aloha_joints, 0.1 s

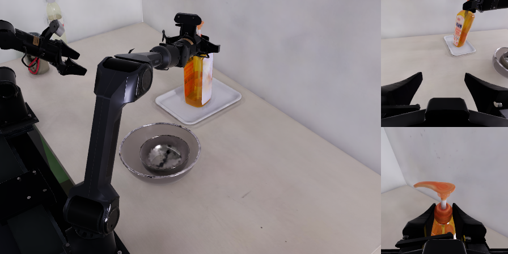R joints 42 125 -98 -1 -9 2, 545 62 229, 81 53 -24, 55 -83 0, 40. L joints -10 34 -14 4 19 -4, 211 251 173, 80 -17 -58, -21 -98 0, 102. Camera -127 -798 763, 46 62 -63, 81 -59 1
[-0.174, 0.599, -0.243, 0.071, 0.335, -0.062, 0.99, 0.729, 2.178, -1.716, -0.026, -0.159, 0.041, 0.39]

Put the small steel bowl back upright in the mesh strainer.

[-0.174, 0.599, -0.243, 0.071, 0.335, -0.062, 1.00, 0.728, 2.180, -1.710, -0.027, -0.160, 0.039, 0.72]
